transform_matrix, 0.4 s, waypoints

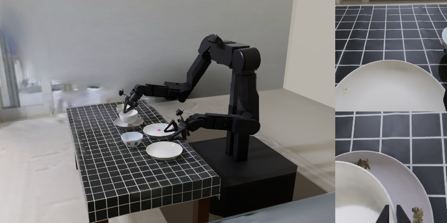R 569 -258 91, 61 8 -79, 2 -100 -9, 6. L 450 230 117, 94 -1 -33, -1 -100 -1, 99. Camera 996 1682 808, -33 -88 -34, -94 35 0
right matrix: 0.791 0.015 0.611 0.569 -0.040 -0.996 0.077 -0.258 0.610 -0.085 -0.788 0.091; gripper: 0.006
left matrix: 0.331 -0.011 0.944 0.450 -0.009 -1.000 -0.009 0.230 0.944 -0.005 -0.331 0.117; gripper: 0.099

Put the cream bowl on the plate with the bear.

right matrix: 0.807 0.004 0.591 0.562 -0.052 -0.996 0.078 -0.261 0.589 -0.093 -0.803 0.075; gripper: 0.000
left matrix: 0.331 -0.011 0.944 0.451 -0.010 -1.000 -0.008 0.231 0.944 -0.007 -0.331 0.119
